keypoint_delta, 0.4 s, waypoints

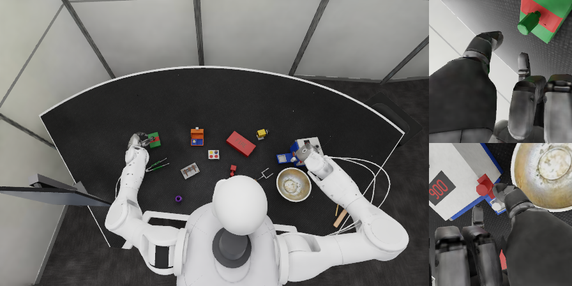R 473 1112 390, 48 87 15, 30 0 -95, 30, tips -52 -77 196, -49 -115 196, -28 -79 95, -8 -80 88, 11 -86 81. L -389 1212 562, 47 71 53, -87 26 43, 32, tips -50 79 191, -49 120 192, -26 85 90, -5 87 85, 13 92 75. Camera 1293, 0 92 40, 100 0 0

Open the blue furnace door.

R492486497499499505502499497t500499500i500501500m500500500 L500500500496501502504499498t500501500
